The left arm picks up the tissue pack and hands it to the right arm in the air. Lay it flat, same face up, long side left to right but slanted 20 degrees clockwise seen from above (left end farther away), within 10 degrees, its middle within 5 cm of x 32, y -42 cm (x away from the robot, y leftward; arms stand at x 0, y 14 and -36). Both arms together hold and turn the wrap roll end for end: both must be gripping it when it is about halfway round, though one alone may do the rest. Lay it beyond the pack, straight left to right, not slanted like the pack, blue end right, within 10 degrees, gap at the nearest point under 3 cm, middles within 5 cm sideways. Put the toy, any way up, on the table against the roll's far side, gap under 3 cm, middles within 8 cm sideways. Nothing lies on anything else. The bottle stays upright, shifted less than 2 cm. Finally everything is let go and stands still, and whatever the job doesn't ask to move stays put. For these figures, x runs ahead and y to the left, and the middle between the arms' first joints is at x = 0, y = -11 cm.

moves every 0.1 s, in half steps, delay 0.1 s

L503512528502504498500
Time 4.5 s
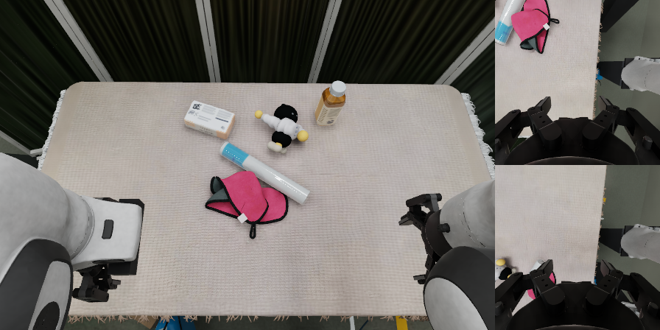C566 R573632267501600497505497400085e575552150 L447632265499600498502498400085e452552147

L506524558501506494500
L511544599501512490500
L516562633499514486500
L521574657498518482500
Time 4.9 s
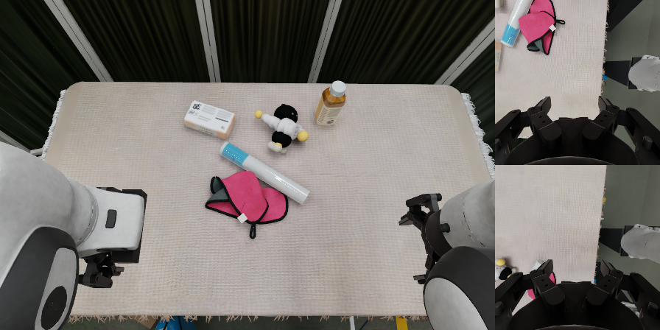C566 R573632267501600497505497400085e575552150 L447635274501600503498503400085e451549156

L522580669496518482500
L521582675496518482500
L521582677496518482500
L519580677498518482500
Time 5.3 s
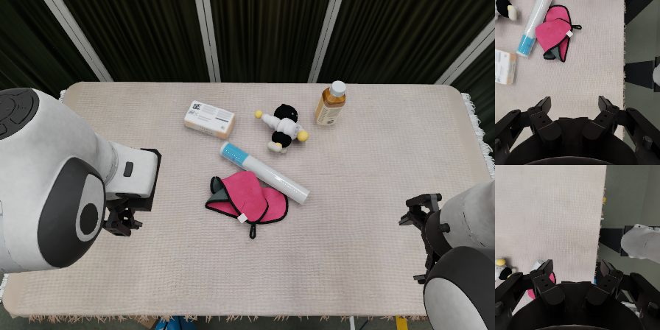C566 R573632267501600497505497400085e575552150 L451645297509600504490505401085e449544181

L519578677500520484500
L517578677500520484500
L517578679500520484500
L517580679500520484500
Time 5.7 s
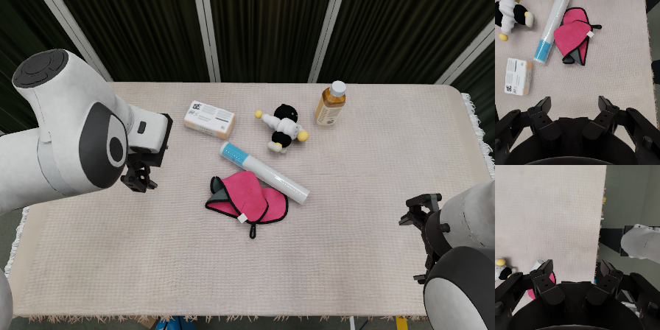C566 R573632267501600497505497400085e575552150 L454656323518598504480507402085e449548210

L517580681502518484500
L515582681502518484500
L515582679502520482500
L517582677500520482500
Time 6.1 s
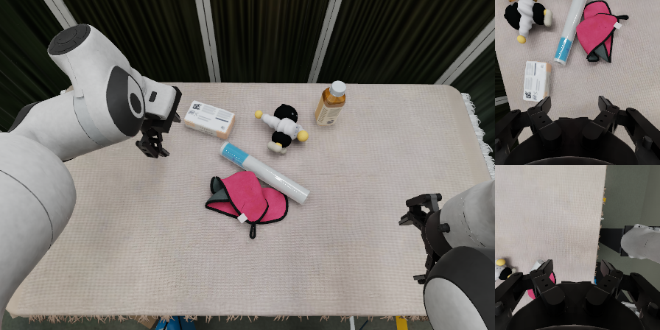C566 R573632267501600497505497400085e575552150 L456665344524597505473512404085e449559231

L519582675500520482500
L518592671500516482500
L518600667498514484500
L513596641499510486500
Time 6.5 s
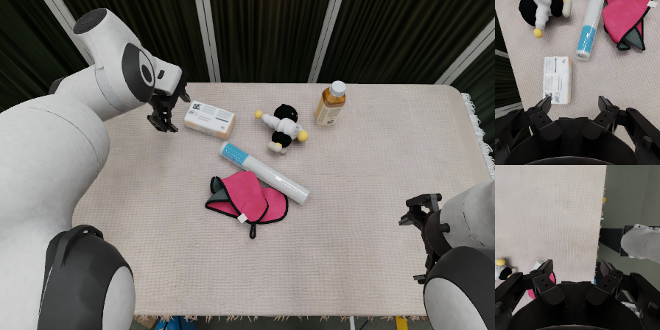C566 R573632267501600497505497400085e575552150 L458679368530595503467514407085e448580251

L511586622499508490500
L507552588501506492500
L504526554501504494500
L501510530
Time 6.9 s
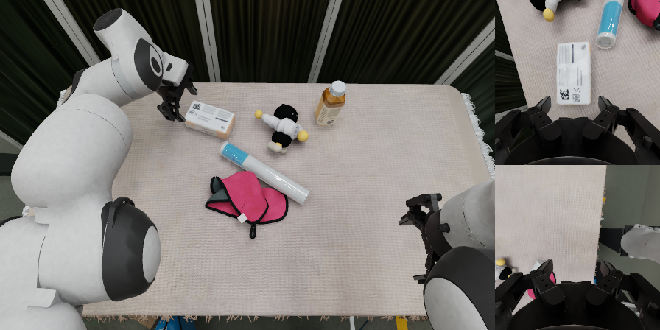C566 R573632267501600497505497400085e575552150 L459687380533594503465516408085e446597261

L499500514
L501500506
hold
L502506502
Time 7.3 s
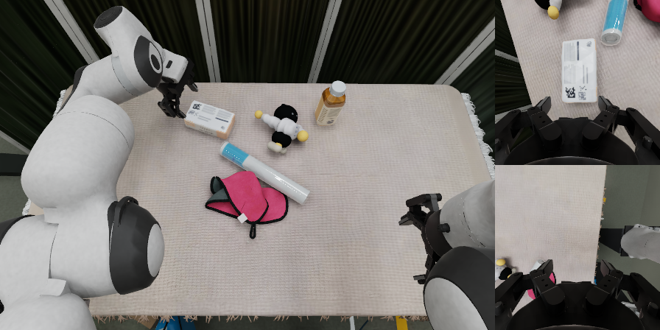C566 R573632267501600497505497400085e575552150 L459687381533594503464516408085e446601262

L502506502
L502504502
hold
hold
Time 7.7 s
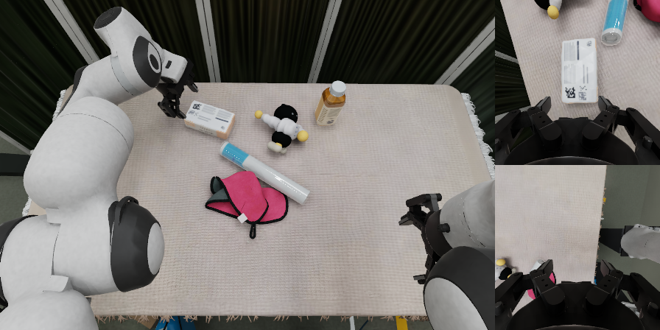C566 R573632267501600497505497400085e575552150 L459688382534594503464516408085e446602262

hold
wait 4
L505496487
L510494477498502500500
L515510474
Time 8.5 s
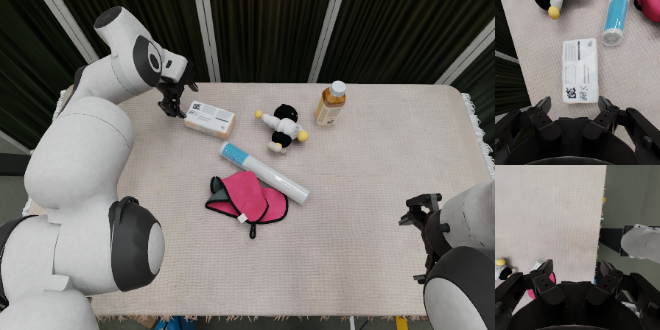C566 R573632267501600497505497400085e575552150 L459688382535594503464516408085e446602262

L518524476
L518536480
L517542486
L515542492
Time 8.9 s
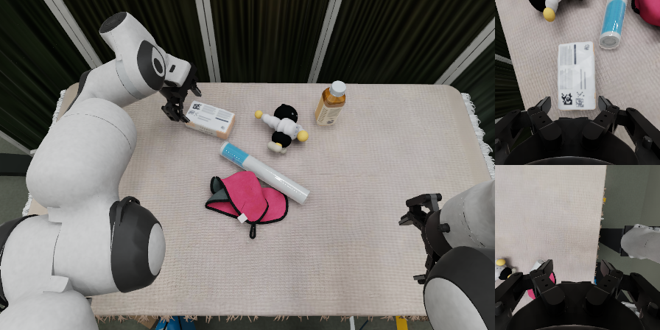C566 R573632267501600497505497400085e575552150 L462692379535594500464513408085e446602262

L510530497
L508526501506500503500
L506524501506500503500
L506526501506500501500
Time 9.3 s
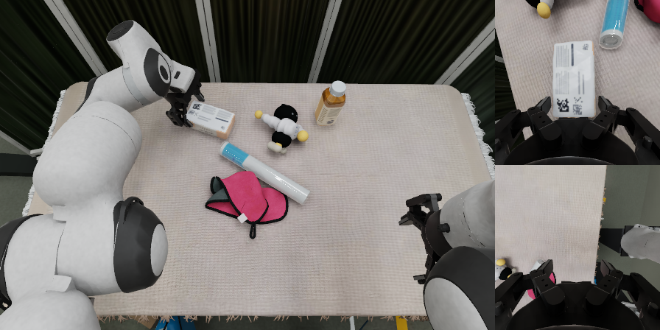C566 R573632267501600497505497400085e575552150 L463695378535594500464513408085e447602262

L506526501
L506528501
L506528503
L506524503
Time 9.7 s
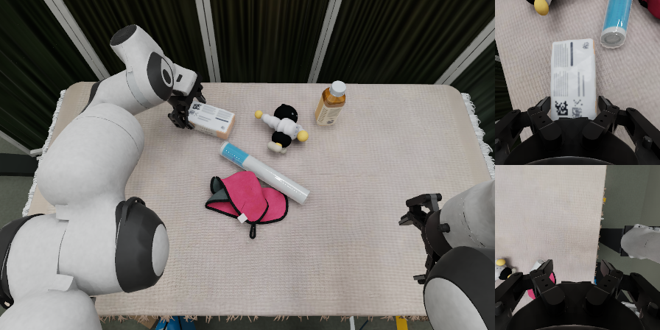C566 R573632267501600497505497400085e575552150 L464698378535594500464513408085e447603263

L504520504
L502514504
L502512504
L502510504
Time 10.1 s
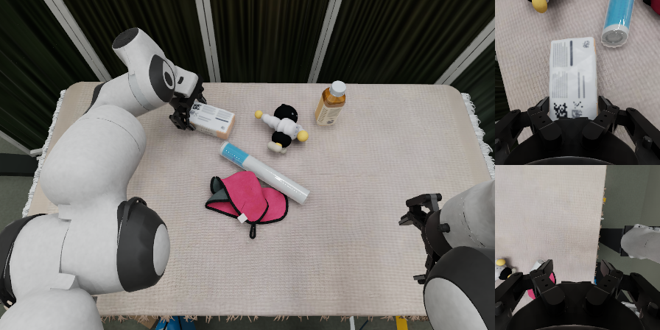C566 R573632267501600497505497400085e575552150 L465699378535594500464513408085e447604263

L502510504
L502508502
L500506500
hold
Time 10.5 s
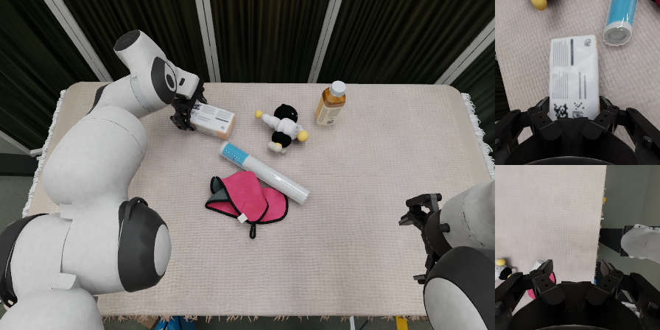C566 R573632267501600497505497400085e575552150 L465701378535594502464515408085e448604263

hold
L498496498
L498494498
L498494498
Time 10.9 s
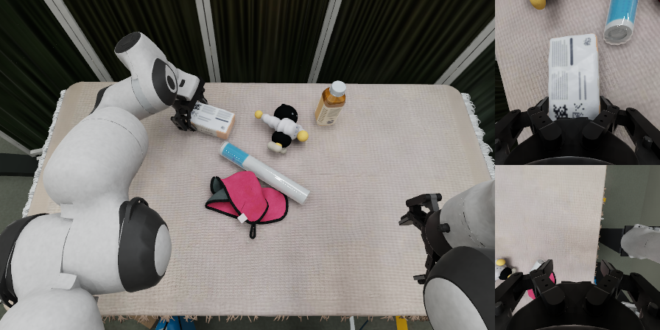C566 R573632267501600497505497400085e575552150 L465701378535594502464516408085e448603263

L498494498
L498496498
L500496498
L502496498
L502498496
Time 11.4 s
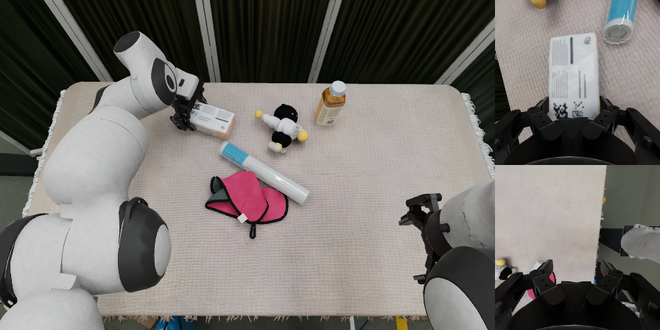C566 R573632267501600497505497400085e575552150 L465700379534594503464516408085e448603263

hold
hold
hold
hold
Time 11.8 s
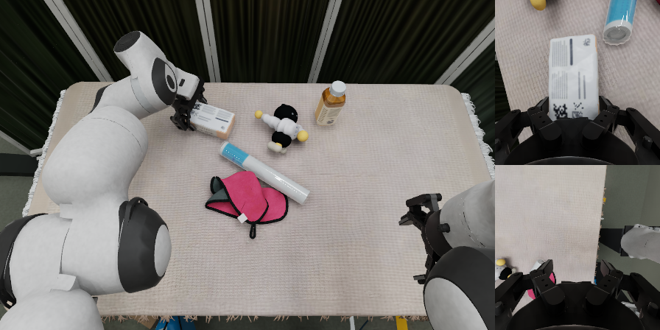C566 R573632267501600497505497400085e575552150 L465700378534594502464516408085e448603263

hold
hold
L500500500500500500460
L500500500500500500460
L500500500500500500460
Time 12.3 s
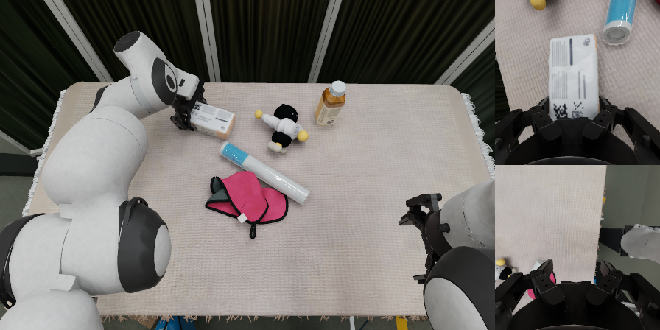C566 R573632267501600497505497400085e575552150 L465700378534594503464516408073e448603263

L500504500498500500460
L500504500498500500460
L500504500498500500460
L500504500
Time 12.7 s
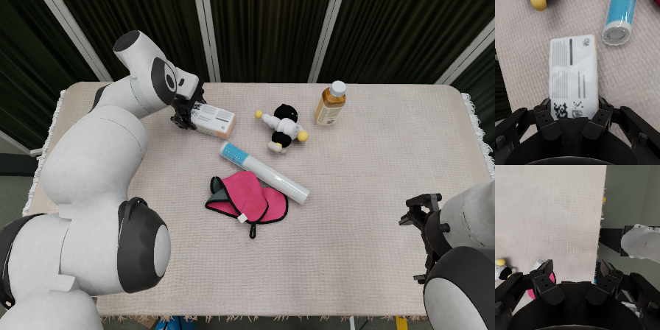C566 R573632267501600497505497400085e575552150 L465700378534594502464515408072e448602262

L500504500
L500504500
L500504500
R489504511500502504500 L500480500
R478510524501502508500 L500454500
R460518544502504516500 L498408478
R446526560500506522500 L496364458
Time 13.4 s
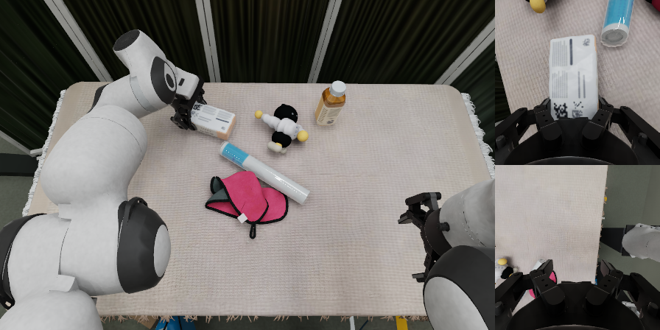C566 R572632269499600499505499400085e575551152 L465698378535594501463515408072e448599261

R437530569499508526500 L509350417500496502490
R436532575497508528500 L523350379500492502490
R436534577495508529500 L552390344498486500490
R436534579497508526500 L576428325500482500490
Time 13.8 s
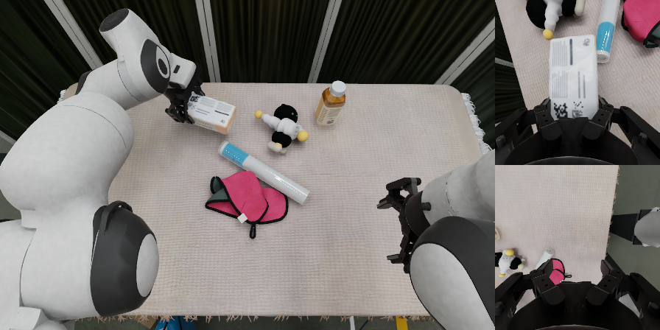C566 R563636278486599501501501400085e576548160 L467678369535594502465515408072e449583253

R436532579497508526500 L593460313502480502490
R434532579497506526500 L598478307502478502490
R432534576497504526500 L596480309502476502490
R431536574499504524500 L591474313504476502490
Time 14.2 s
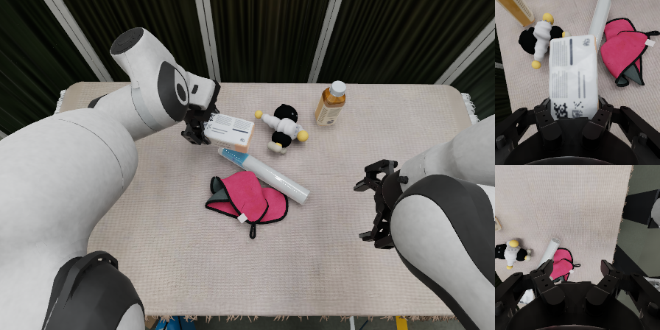C566 R554640287474596501497500400085e577544172 L483675346535594503473513405072e454563237

R429542566498504520500 L585468320506476503490
R426544558500502518500 L584464324506476503490
R423548548499500514500 L584464326506476503490
R420550541499500512500 L583464330508476503490
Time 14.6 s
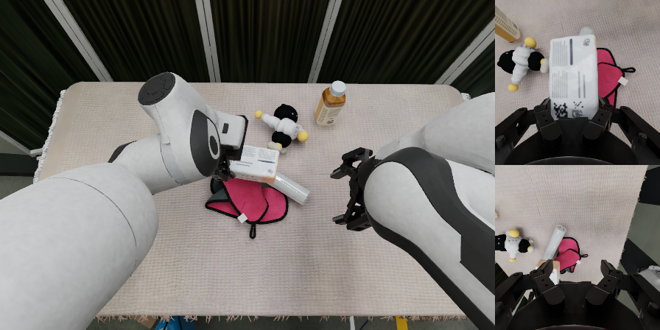C566 R544646295465594502494500400085e576543183 L498673322534594506483512402072e458552220

R429544530499500508500 L567468354508480503490
R440538522 L550472380508482503490
R460526516 L522476425508488501490
R475516513 L502480462510492501490
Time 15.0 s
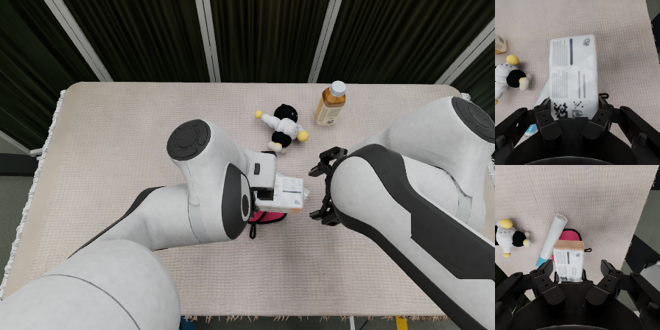C566 R535651297463593502494500400085e575543189 L510670302533594508490512401072e459547207

R487508511 L493484487508494501490
R491504511 L492488497508494501490
R491504509 L494490501508496501490
R493506507 L494490503508496501490
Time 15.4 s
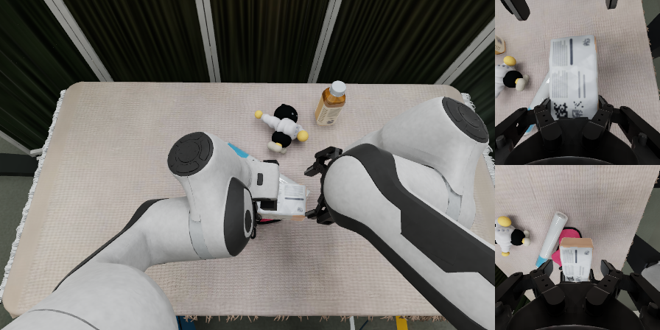C566 R534651298462593502494500400085e574543191 L509669301532594510492513401072e459546203

R494506505 L498490498506498501490
R496506502 L500490496
R498502502 L502494496
hold
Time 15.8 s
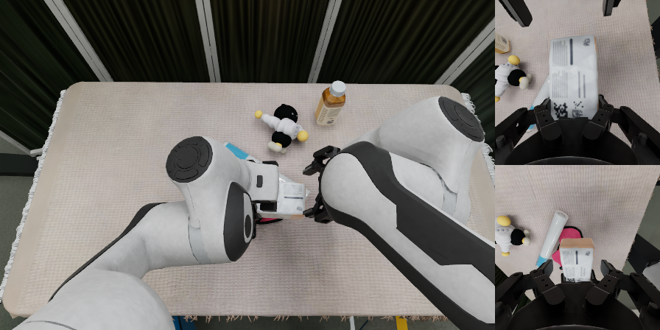C566 R533652299462592502494499400085e574543192 L509668301532594512492516402072e458545202

hold
L498502502
L498502504
hold
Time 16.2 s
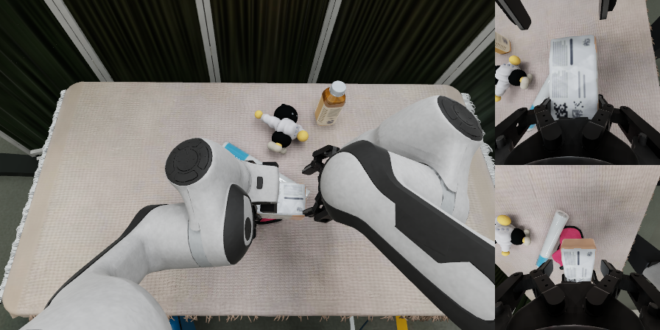C566 R533652299462592502494499400085e574543193 L509668301532594513493516402072e458545201

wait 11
R496510496
R492522497500498500500
R483542496
R477560496500496500500
